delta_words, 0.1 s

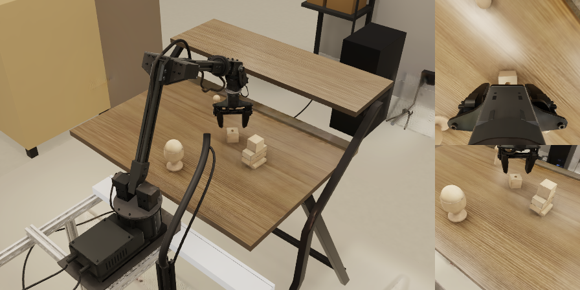R 39 735 1085, 0 100 1, 100 0 4, 50. Camera 792, 0 60 80, 100 0 0

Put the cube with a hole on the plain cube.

R down 7 tipaway 0 open 1
